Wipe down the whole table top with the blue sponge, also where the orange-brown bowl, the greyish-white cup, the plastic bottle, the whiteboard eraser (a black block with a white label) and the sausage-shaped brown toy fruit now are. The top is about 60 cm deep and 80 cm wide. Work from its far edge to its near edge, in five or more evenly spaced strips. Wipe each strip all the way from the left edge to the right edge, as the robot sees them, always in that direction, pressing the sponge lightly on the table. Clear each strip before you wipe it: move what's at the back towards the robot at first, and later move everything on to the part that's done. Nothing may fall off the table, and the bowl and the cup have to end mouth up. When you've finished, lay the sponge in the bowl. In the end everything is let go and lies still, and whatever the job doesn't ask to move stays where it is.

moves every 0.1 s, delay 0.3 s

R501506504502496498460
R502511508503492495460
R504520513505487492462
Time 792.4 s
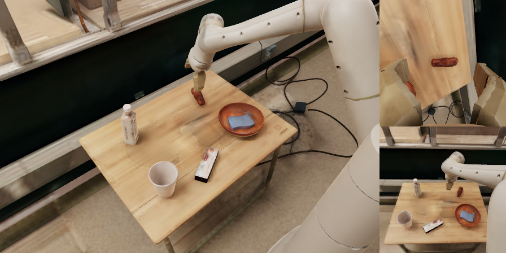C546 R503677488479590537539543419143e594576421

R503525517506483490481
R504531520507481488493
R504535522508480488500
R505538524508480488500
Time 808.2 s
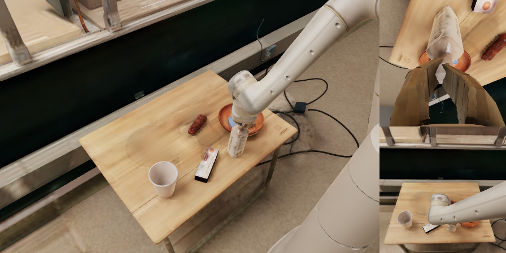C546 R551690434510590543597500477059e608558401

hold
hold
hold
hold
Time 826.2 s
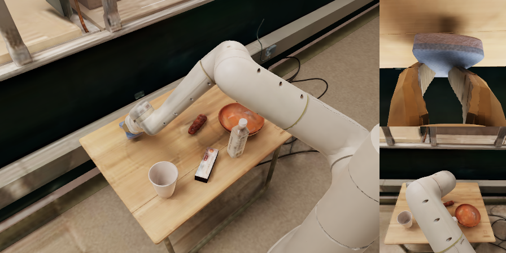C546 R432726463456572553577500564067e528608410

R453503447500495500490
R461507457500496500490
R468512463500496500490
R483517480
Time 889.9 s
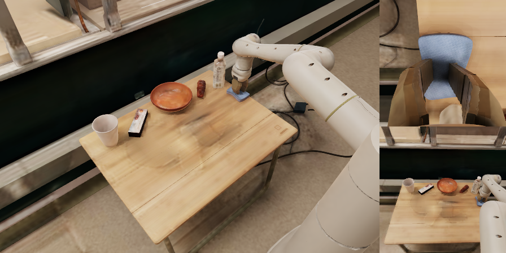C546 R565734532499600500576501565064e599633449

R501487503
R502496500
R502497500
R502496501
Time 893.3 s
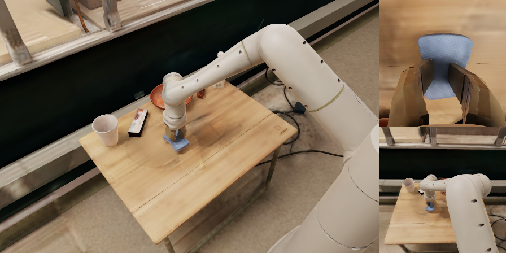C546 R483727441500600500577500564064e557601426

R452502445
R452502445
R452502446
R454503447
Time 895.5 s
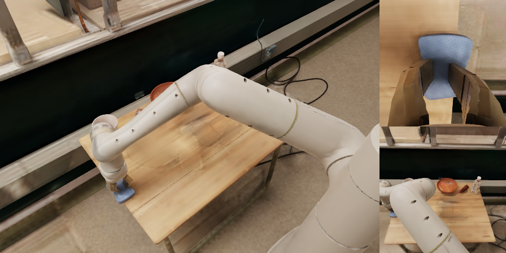C546 R436734390499600500576500565064e517615399

R519502515
R534501527
R543501535
R548501540
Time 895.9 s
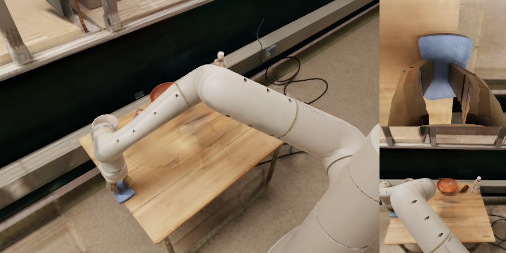C546 R437734391498600500576502565064e518615401

R549501541
R549501542
R549502541
R550502541
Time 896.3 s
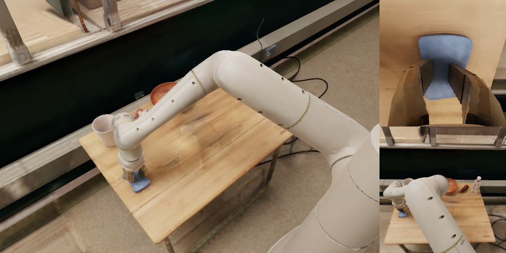C546 R452734404498600500576502565064e529609410

R550501540
R550501540
R550501540
R550502540
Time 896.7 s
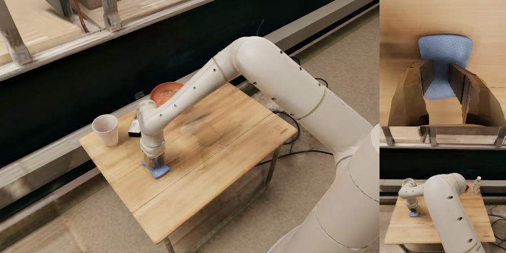C546 R470734419498600500576502565064e543604419

R550502540
R550502539
R551501539
R551502540
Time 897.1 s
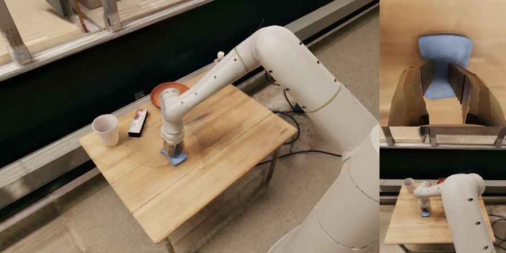C546 R487734434498600500576501566064e558601427

R551502540
R551502539
R552502539
R552502538
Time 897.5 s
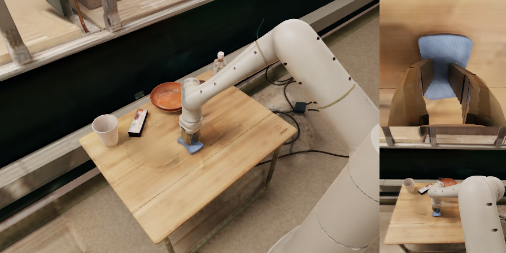C546 R505734449498600500575501566064e572599432

R551503538
R550504538
R550504538
R551504537
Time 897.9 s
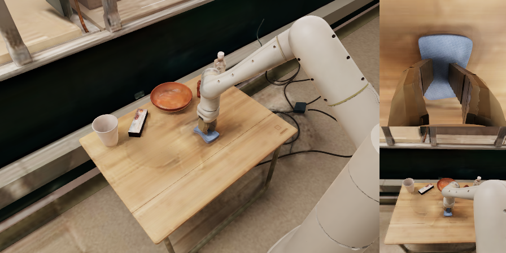C546 R525734467498600501575501566064e587599436

R551504536
R551504536
R551504536
R551504535
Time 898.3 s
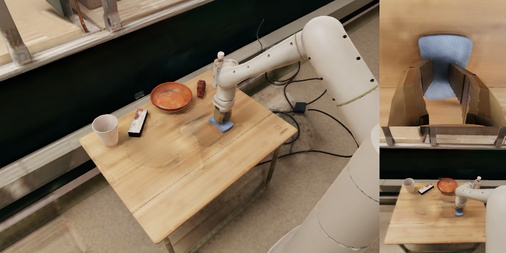C546 R540734480498600501575501566064e598600438

R551504535
R551504535
R550504535
R546504531
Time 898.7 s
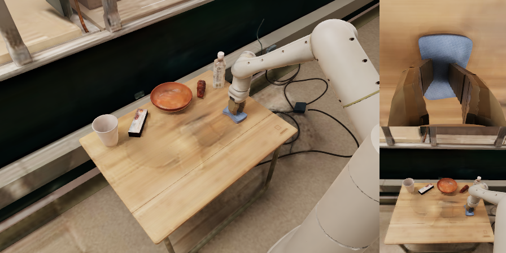C546 R558734496498600501575501566064e608604440

R542505528
R531501519
R523498512
R512485505
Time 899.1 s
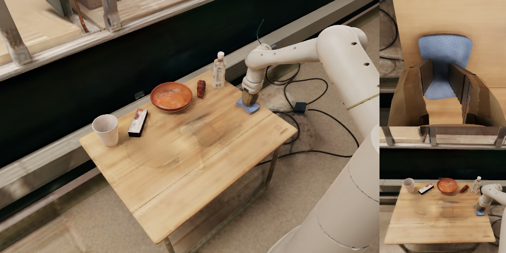C546 R577734511498600501575500566064e616610442

R506473501
R501478501
R501491501
R501499498
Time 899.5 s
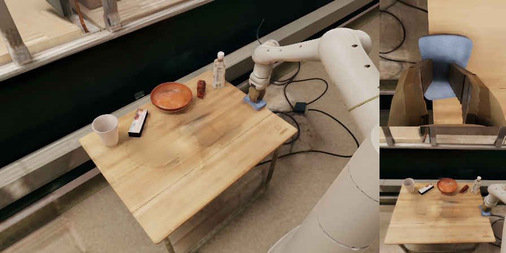C546 R583731514500600500576500565064e619611442

R501499498
hold
hold
hold
hold
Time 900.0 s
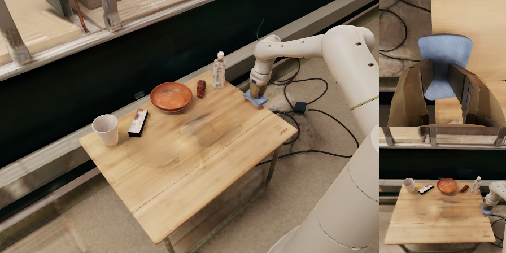C546 R583727515499600501576500565064e620608441

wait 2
R491500490
R482500481
R469499470
R460498461
R454498455
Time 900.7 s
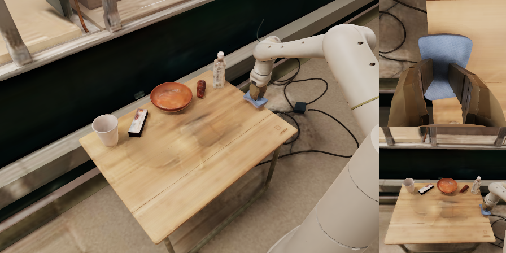C546 R582727512499600500577501564064e619607440

R452497453
R451497451
R451497451
R451498452
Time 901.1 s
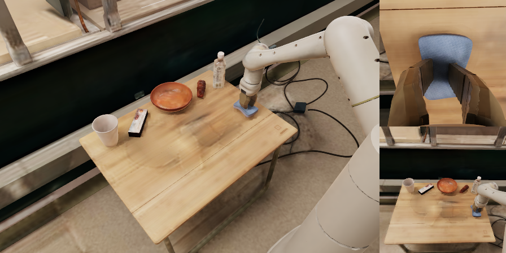C546 R566728495499600500577500564064e614600438

R450499451
R450499450
R451499450
R451499451
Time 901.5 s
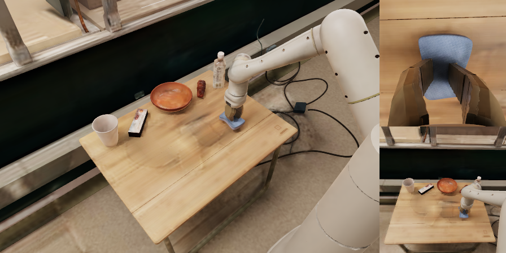C546 R548727475499600500577500564064e605594435

R451499450
R450499449
R450499449
R451500449
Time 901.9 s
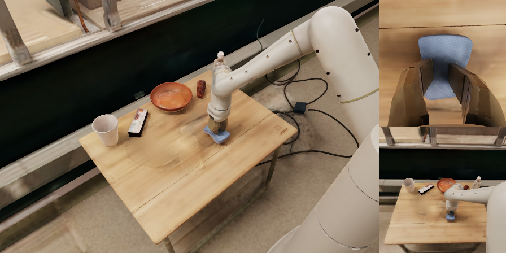C546 R529727455500600500577500564064e593591432

R452500448
R452500448
R452500448
R451500448
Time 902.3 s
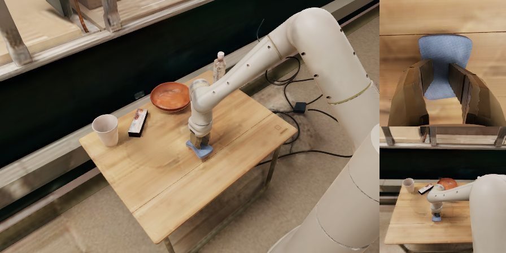C546 R510727434499600500577500564064e577591428

R451501447
R451502447
R452502447
R452502447
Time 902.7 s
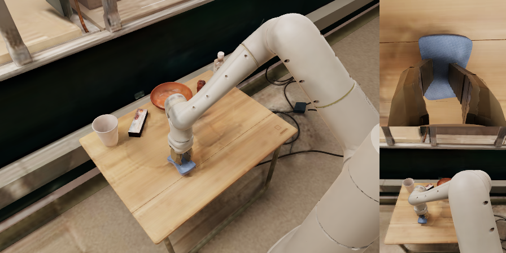C546 R489726412499600500577500564064e558593421

R452502446
R454504447
R455505449
R462509457
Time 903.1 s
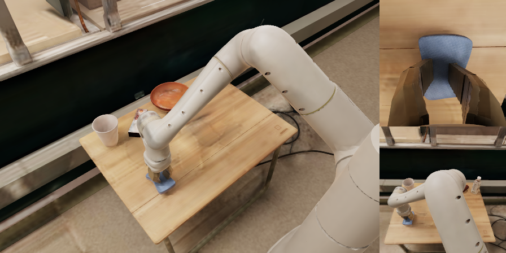C546 R472726394499600500577501564064e543596413

R469513464
R483518479
R493520490
R498513499
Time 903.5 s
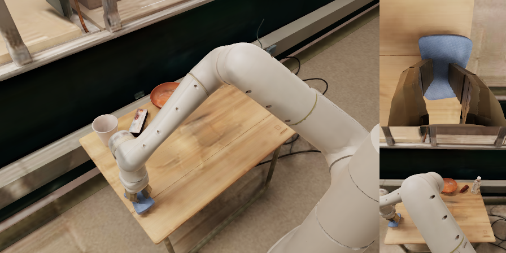C546 R455728375499600500576501565064e528602403

R499505500
R498501500
R498501500
hold
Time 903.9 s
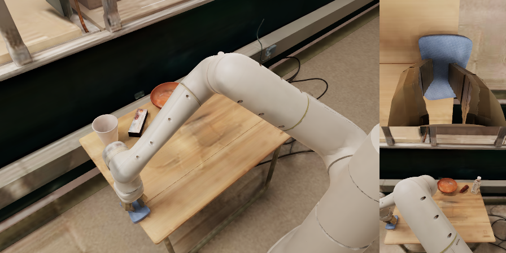C546 R453733371499600500576500565064e522606400

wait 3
R500504500
R500506500
R510504507
R518502515
